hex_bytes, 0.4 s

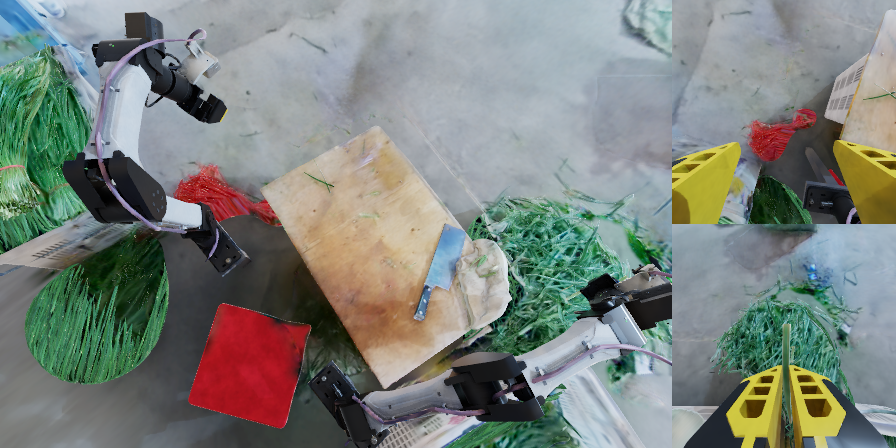R 624 778 73, 59 73 36, 58 -6 -81, 6. L -312 699 513, 27 91 32, 78 -1 -62, 94. Camera 898, 0 96 28, 100 0 0

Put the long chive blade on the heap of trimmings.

73F8FB9EE78D82C8C7FFF800800800800800800000
